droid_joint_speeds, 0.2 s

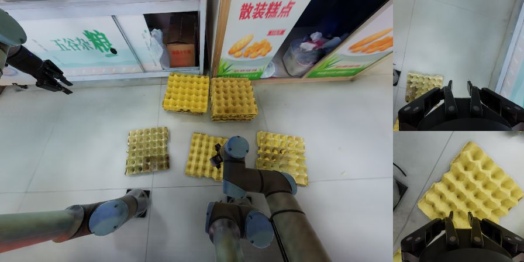R joints 86 -110 145 -126 -90 53, 284 -191 78, 0 0 -100, 83 56 0, 43. L joints 104 -77 72 -85 -91 85, 539 569 352, 0 -1 -100, 95 33 0, 44. Camera 206 -63 759, 33 4 -94, 5 -100 -2

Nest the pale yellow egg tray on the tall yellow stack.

[0.08, -0.03, 0.03, 0.00, 0.00, -0.05, 0.50, 0.00, 0.00, 0.00, 0.00, 0.00, 0.00, 0.51]
